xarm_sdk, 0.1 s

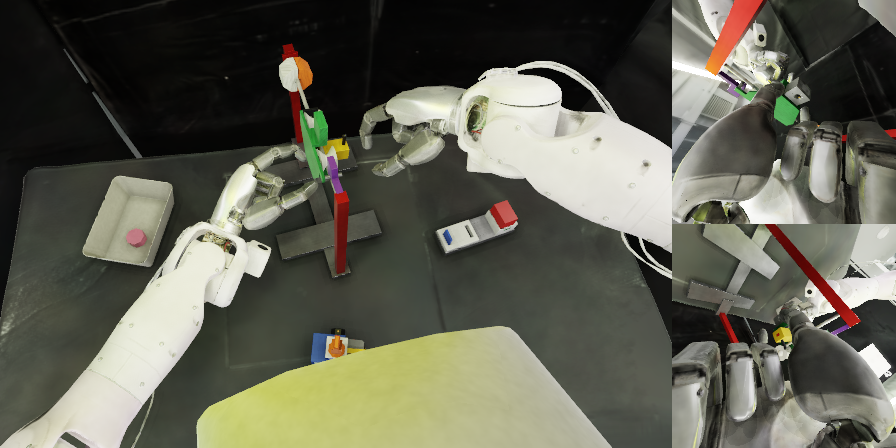R 527 -90 237, -8 49 -87, -99 -10 4, 35, tips -52 -73 199, -47 -117 199, -27 -77 97, -7 -79 92, 11 -86 82. L 533 17 206, 12 -99 0, 99 12 -9, 43, tips -52 67 197, -51 120 197, -27 78 98, -6 80 93, 13 86 84. Camera 171 32 800, 41 -7 -91, -17 -99 0
right.set_servo_cartesian([527.3, -89.7, 237.0, 177.5, 30.0, -85.6])
right.set_gripper_position(317)
right.move_thumb(-51.6, -73.1, 199.4)
right.move_index(-47.4, -116.6, 198.7)
right.move_middle(-27.2, -76.9, 96.7)
right.move_ring(-7.4, -79.1, 91.7)
right.move_little(11.3, -86.3, 81.5)
left.set_servo_cartesian([533.2, 17.2, 206.4, -92.7, 84.9, -176.1])
left.set_gripper_position(380)
left.move_thumb(-52.2, 66.8, 197.2)
left.move_index(-51.1, 120.0, 196.8)
left.move_middle(-26.6, 77.9, 98.5)
left.move_ring(-5.5, 79.6, 93.5)
left.move_little(12.5, 85.5, 84.1)

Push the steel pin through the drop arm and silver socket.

right.set_servo_cartesian([452.3, -129.1, 139.2, 178.7, 29.9, -78.5])
right.set_gripper_position(340)
right.move_thumb(-51.6, -73.2, 199.4)
right.move_index(-47.1, -115.7, 198.5)
right.move_ring(-7.5, -79.2, 91.5)
left.set_servo_cartesian([533.4, 17.2, 206.6, -93.1, 84.9, -176.4])
left.set_gripper_position(404)
left.move_thumb(-52.2, 66.9, 197.2)
left.move_index(-51.1, 119.8, 196.8)
left.move_ring(-5.4, 79.5, 93.6)
